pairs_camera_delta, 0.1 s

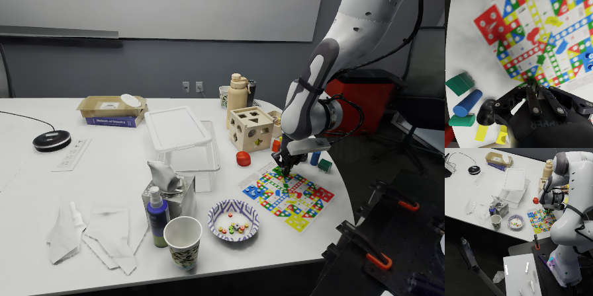R 236 86 905, -2 83 55, -97 12 -22, 11. Camera 590, 4 -83 -56

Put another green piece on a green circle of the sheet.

position x=-6 y=+0 z=+3 rotation rx=+0.7 ry=-1.6 rz=-0.1 grip=-11
